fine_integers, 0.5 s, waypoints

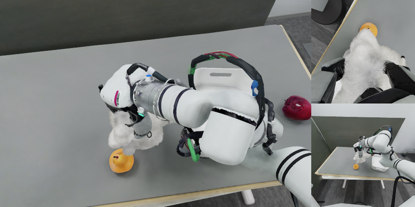R 387 188 231, -7 0 -100, 95 29 -6, 52, tips 23 33 153, 22 112 164, 0 67 89, -19 65 80, -38 66 76. Camera 136 247 765, 44 -22 -87, -45 -89 0
38703,18835,23090,-18333,-24819,604,5242,2275,3316,15337,2155,11192,16422,-12,6724,8947,-1893,6500,8001,-3819,6584,7562

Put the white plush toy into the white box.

34563,-1170,22672,-20107,-23900,5323,875,2288,3266,15338,2161,11220,16424,-12,6724,8947,-1893,6500,8001,-3819,6584,7561
